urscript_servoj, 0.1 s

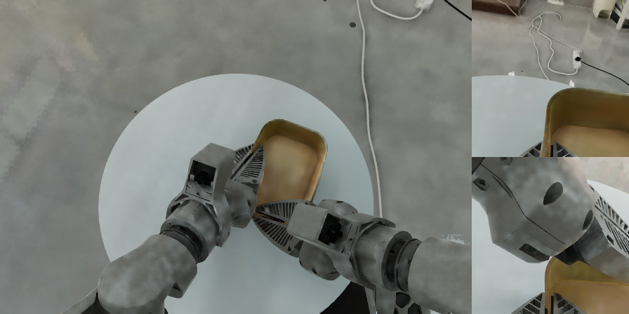R joints -54 -27 -51 -126 29 -72 9, 463 155 84, 36 62 -70, 92 -37 15, 3. L joints 92 31 -2 -126 -44 60 -1, 572 161 83, 72 -40 -56, -38 -91 16, 3. Camera 328 185 705, 35 2 -94, 2 -100 -1
servoj([-0.9448, -0.4743, -0.8947, -2.1920, 0.5105, -1.2486, 0.1605]) # right
rq_move(249) # right
servoj([1.6015, 0.5439, -0.0434, -2.1940, -0.7692, 1.0389, -0.0245]) # left
rq_move(248) # left

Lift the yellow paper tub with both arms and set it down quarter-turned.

servoj([-0.9811, -0.4110, -0.8620, -2.1826, 0.5110, -1.3065, 0.0793]) # right
rq_move(253) # right
servoj([1.5276, 0.6189, 0.0137, -2.1161, -0.7761, 1.0023, -0.1003]) # left
rq_move(253) # left
